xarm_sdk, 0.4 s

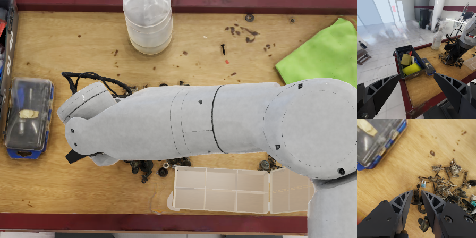R 356 114 32, 14 11 -98, 61 -79 0, 22. L 259 414 233, 75 -30 -59, -39 -92 -2, 90. Camera 162 -24 918, 26 0 -96, 2 -100 0
right.set_servo_cartesian([356.3, 113.5, 31.7, -180.0, -10.2, 37.7])
right.set_gripper_position(204)
left.set_servo_cartesian([258.6, 413.9, 232.7, -177.6, -54.0, -25.0])
left.set_gripper_position(850)

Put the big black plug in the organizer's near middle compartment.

right.set_servo_cartesian([355.7, 114.1, 14.3, -179.7, -10.1, 37.6])
right.set_gripper_position(175)
